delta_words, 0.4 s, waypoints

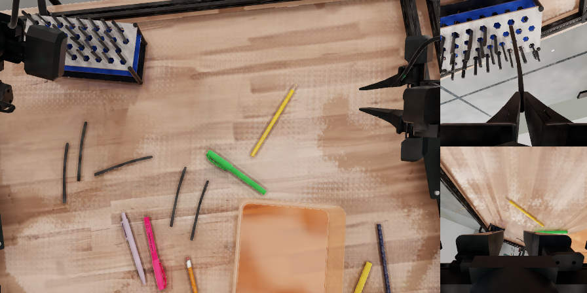R 245 582 147, -77 61 16, 8 34 -94, 30. L -290 478 227, -3 82 57, -96 -19 23, 3. Camera 699, 0 99 12, 100 0 0

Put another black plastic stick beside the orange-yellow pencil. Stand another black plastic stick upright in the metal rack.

R tipaway 0 L right 4 down 8 away 18 tipaway 6 ccw 2 tipright 3 close 3
